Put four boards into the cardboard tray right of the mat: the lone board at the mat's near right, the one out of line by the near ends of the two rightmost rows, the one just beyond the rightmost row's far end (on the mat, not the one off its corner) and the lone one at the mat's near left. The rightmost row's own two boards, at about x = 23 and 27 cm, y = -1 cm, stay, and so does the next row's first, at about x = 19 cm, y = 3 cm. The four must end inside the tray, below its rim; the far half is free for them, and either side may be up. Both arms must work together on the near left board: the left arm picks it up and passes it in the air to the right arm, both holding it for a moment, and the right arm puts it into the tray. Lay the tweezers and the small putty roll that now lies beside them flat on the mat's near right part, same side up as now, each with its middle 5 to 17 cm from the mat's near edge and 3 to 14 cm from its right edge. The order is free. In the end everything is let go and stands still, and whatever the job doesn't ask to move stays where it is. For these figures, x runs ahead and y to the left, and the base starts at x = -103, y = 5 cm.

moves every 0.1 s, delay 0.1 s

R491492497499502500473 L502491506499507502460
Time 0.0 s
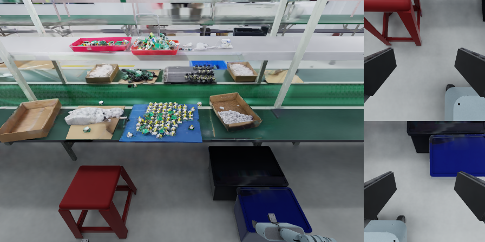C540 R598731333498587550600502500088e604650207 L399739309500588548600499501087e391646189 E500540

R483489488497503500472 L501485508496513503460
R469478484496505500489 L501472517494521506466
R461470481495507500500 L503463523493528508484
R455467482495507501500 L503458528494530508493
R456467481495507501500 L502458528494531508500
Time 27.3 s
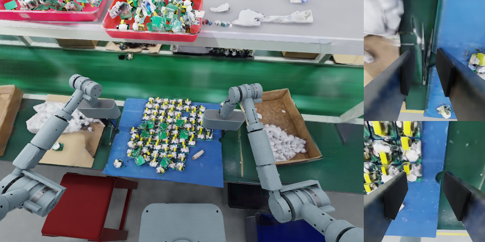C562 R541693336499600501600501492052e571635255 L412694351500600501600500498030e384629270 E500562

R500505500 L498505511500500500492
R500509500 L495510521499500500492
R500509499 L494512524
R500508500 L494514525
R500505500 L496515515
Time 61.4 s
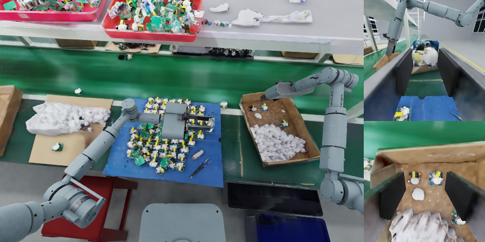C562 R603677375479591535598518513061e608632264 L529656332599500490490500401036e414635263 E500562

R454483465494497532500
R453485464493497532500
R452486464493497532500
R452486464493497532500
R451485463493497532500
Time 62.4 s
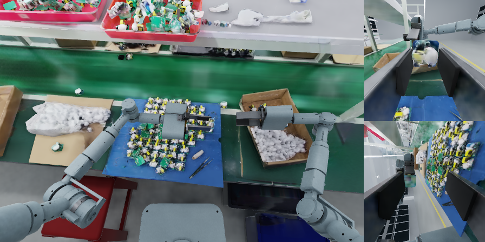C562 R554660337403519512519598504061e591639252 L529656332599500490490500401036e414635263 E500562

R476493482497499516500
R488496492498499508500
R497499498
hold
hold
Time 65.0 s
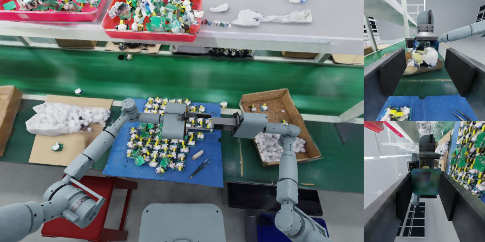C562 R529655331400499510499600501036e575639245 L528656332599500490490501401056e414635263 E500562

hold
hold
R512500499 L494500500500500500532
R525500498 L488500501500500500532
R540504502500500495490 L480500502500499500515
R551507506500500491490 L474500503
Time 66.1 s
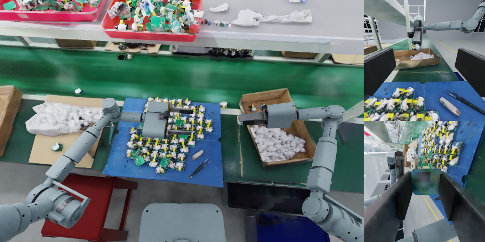C562 R567664341413548510549587506036e599638255 L507656334600500491491501400088e401636261 E500562

R551517526503500469490 L487501501
R550517526503500468490 L493500501
R550516525504499468490 L498500501
R551515525504499469490
R551515525503500469490
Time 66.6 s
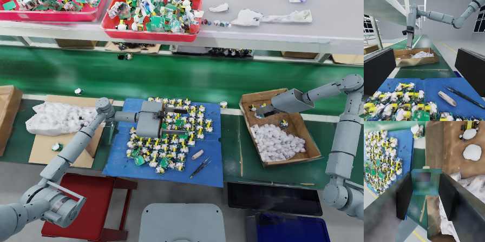C562 R592673354451586514587548510036e611633262 L504656334600501491491500400088e398636261 E500562

R548515524503499470490
R546514524503499471490
R535510518502500479490
R523506511502500486490
R511503505501500493490
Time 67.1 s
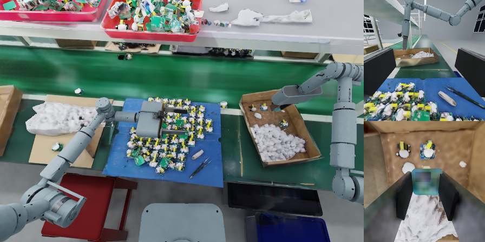C562 R616681366499598520599498511036e616629267 L504656334600501491491500400088e398636261 E500562

hold
hold
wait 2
R500510501
R500520501498500500490
R501530500496499500490
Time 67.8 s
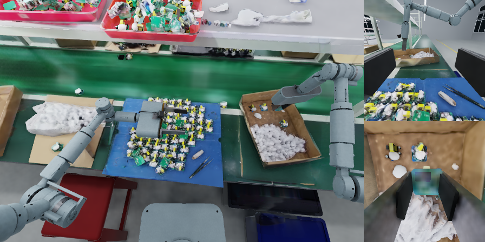C562 R618685366501598518599497511036e616629268 L504656334600500491491500400088e398636261 E500562

R501537501496499500490
R500529500496500501490
R499520499496500501490
R500516500495500500490
R500513500494500500490e490491515
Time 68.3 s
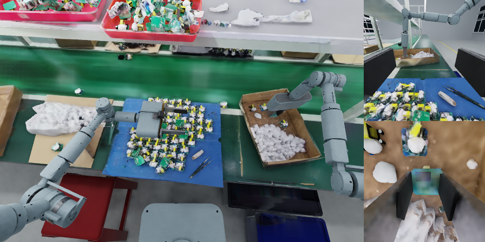C562 R618699367500599512599498511036e614628270 L504656334600500491491500400088e398636261 E500562

R499506500497500501517e492495509
R497501500500500501517
R499501500500500500506
hold
hold
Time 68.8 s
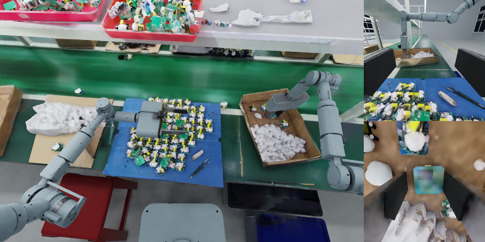C562 R618701367500600508599499512052e612626273 L504656334600500491491500400088e398636261 E500562

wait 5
R500489500503500500500
R500479500505500499500
R501466501508500499536
R501455501510500499536
R502453500506500499518
R501454500
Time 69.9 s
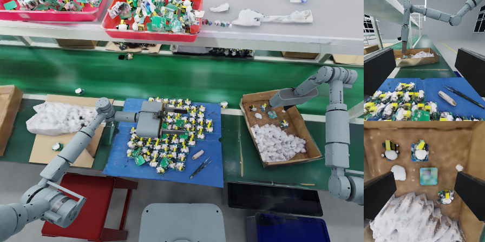C562 R617685367501598520599496512088e613630268 L504656334600500491491500400088e398636261 E500562

R501466502
R500476502502500500500e495497505
R500488501e494500501
R500497501
hold
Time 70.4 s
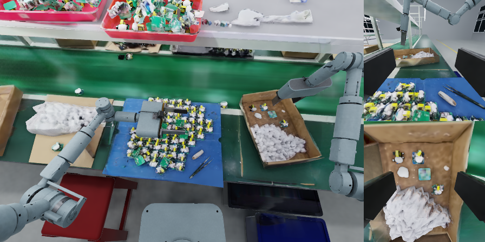C562 R618670367502598522599496511088e614628270 L504656334600500491491500400088e398636261 E500562

hold
hold
hold
hold
hold
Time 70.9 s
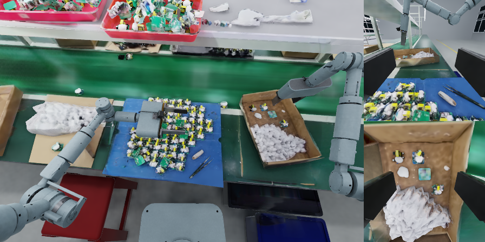C562 R618670367502598522599496511088e614628270 L504656334600500491491500400088e398636261 E500562

hold
hold
hold
hold
hold
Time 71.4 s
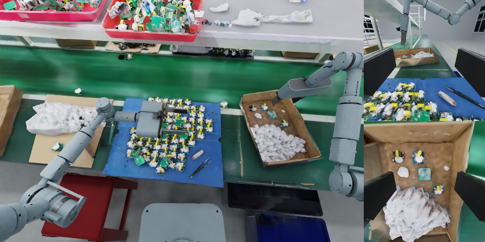C562 R618670367502598522599496511088e614628270 L504656334600500491491500400088e398636261 E500562

hold
hold
hold
hold
hold
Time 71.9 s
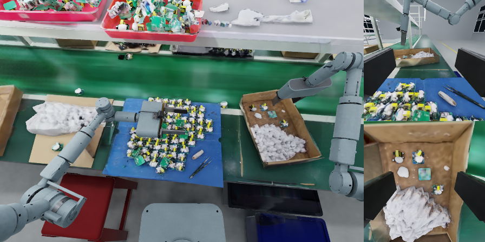C562 R618670367502598522599496511088e614628270 L504656334600500491491500400088e398636261 E500562

done
